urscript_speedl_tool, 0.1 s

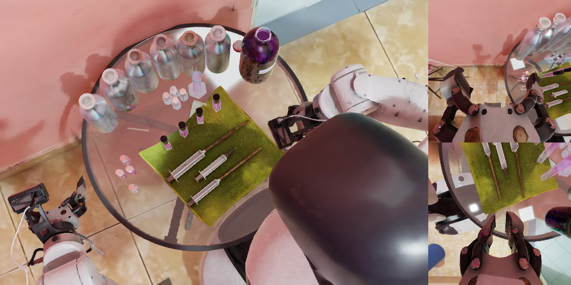R 171 1286 236, -52 82 -22, -38 0 92, 20. L -348 1156 85, -33 56 75, 91 -1 41, 120. Camera 1389, 0 99 16, 100 0 0

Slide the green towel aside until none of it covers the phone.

speedl(in_tool([0.045, -0.086, 0.121, 0.27, -0.38, -0.43]), a=5) # right
rq_move(212) # right
speedl(in_tool([0.000, 0.000, 0.000, 0.00, 0.00, 0.00]), a=5) # left
rq_move(0) # left
